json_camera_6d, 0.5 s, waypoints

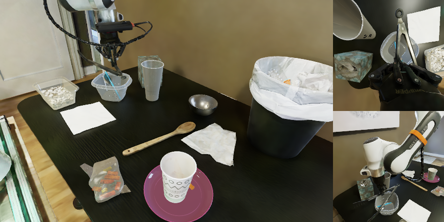R -238 -214 920, 3 87 49, -89 25 -38, 10. Camera 498, 5 -83 -56
{"arm": {"position": [-0.238, -0.214, 0.920], "rotation": [0.450, 0.422, -0.787, -0.892, 0.246, -0.379], "gripper": 0.010}}

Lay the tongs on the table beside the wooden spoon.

{"arm": {"position": [-0.243, -0.222, 0.894], "rotation": [0.460, 0.407, -0.789, -0.888, 0.224, -0.402], "gripper": 0.000}}
